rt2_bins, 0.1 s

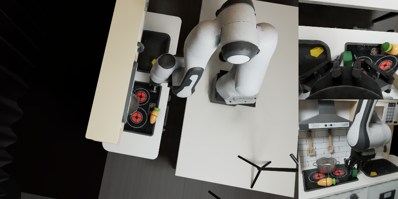R 402 62 31, 16 6 -99, -4 100 5, 40. Camera 354 466 1500, 3 -21 -98, -99 -17 0

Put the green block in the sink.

0 128 128 128 128 128 128 255
